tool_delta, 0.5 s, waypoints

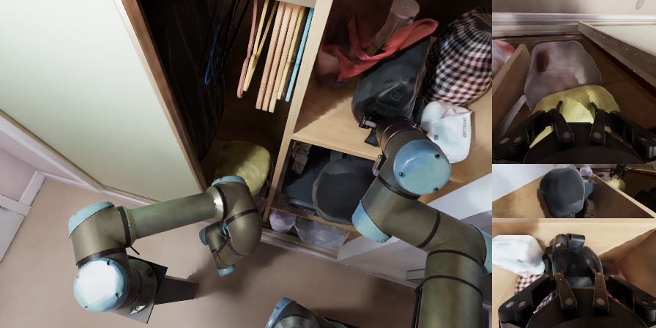R 335 657 387, 21 68 70, -96 0 28, 52. L -53 1538 463, 1 71 71, -93 -25 27, 62. Camera 2010, 0 93 38, 100 0 0

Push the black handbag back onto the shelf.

R519503476500500500501 L512497471503502497499
